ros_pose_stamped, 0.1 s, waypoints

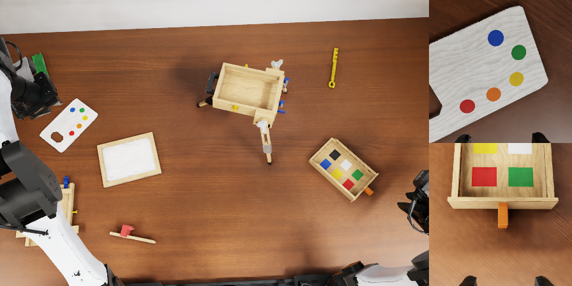R 178 -409 104, 49 42 -76, 65 -76 0, 29. L 452 408 118, 23 -13 -96, 47 -85 23, 30. Camera 27 32 896, 37 -2 -93, -5 -100 0
right_pose: {position: {x: 0.1781, y: -0.4086, z: 0.1038}, orientation: {x: -0.881, y: -0.326, z: -0.323, w: 0.118}}
right_gripper: {position: 0.0293}
left_pose: {position: {x: 0.4524, y: 0.4077, z: 0.1182}, orientation: {x: 0.958, y: 0.256, z: 0.093, w: 0.095}}
left_gripper: {position: 0.0305}

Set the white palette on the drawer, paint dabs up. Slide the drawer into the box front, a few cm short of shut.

right_pose: {position: {x: 0.1785, y: -0.4083, z: 0.1038}, orientation: {x: -0.881, y: -0.327, z: -0.321, w: 0.119}}
right_gripper: {position: 0.0296}
left_pose: {position: {x: 0.4539, y: 0.4153, z: 0.1066}, orientation: {x: 0.960, y: 0.257, z: 0.080, w: 0.077}}
left_gripper: {position: 0.0303}
